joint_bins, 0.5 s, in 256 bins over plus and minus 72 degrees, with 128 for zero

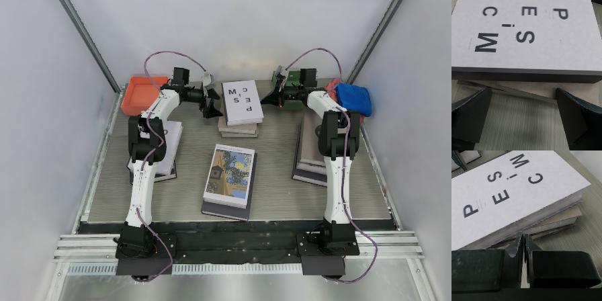R joints 2 146 119 -13 -68 -28, 580 -139 91, 27 93 -24, 93 -31 -17, 0. L joints -11 148 130 -32 63 47, 558 59 91, 12 -93 -34, -99 -13 1, 92. Camera -112 24 853, 50 1 -87, -1 -100 -2

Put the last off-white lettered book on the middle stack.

132 127 127 129 125 129 0 125 126 125 134 133 127 255
